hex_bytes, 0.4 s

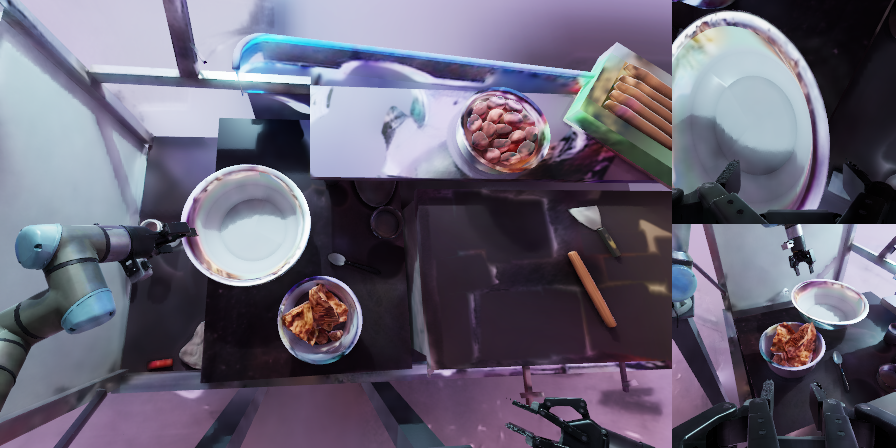R 372 580 -215, -73 64 25, 33 0 95, 34. L -340 825 135, 39 90 19, -80 44 -41, 87. Camera 993, 8 97 22, 100 -8 0

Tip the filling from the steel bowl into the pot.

8008008008008008009D77FA7FC7FA800800800009
